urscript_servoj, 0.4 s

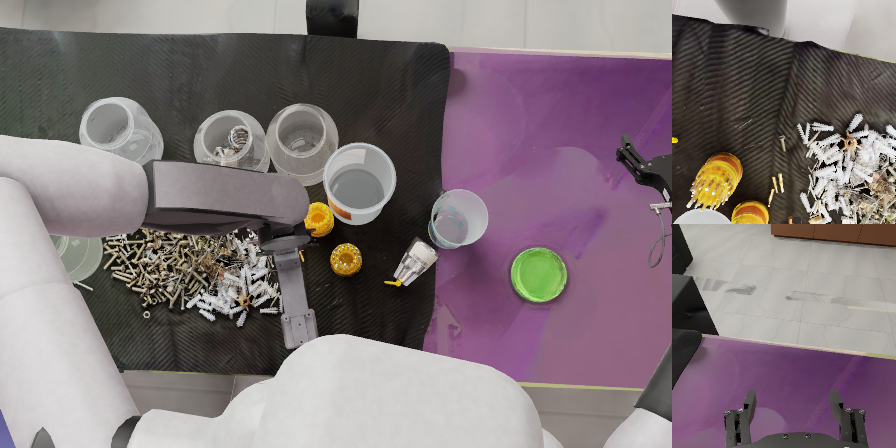R joints -9 8 22 -97 -11 28 41, 474 -316 217, 80 23 -56, 27 -96 0, 70. L joints -66 40 122 -101 27 7 -51, 258 154 87, -1 0 -100, -36 93 1, 3. Camera 108 55 1270, 17 3 -99, 18 -98 0
servoj([-0.1532, 0.1478, 0.3890, -1.6944, -0.1851, 0.4855, 0.7203]) # right
rq_move(0) # right
servoj([-1.1560, 0.6967, 2.1239, -1.7602, 0.4714, 0.1141, -0.8986]) # left
rq_move(243) # left

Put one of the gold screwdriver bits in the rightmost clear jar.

servoj([-1.3796, 0.6917, 2.0716, -1.6882, 0.4189, -0.2574, -0.9749]) # left
rq_move(252) # left
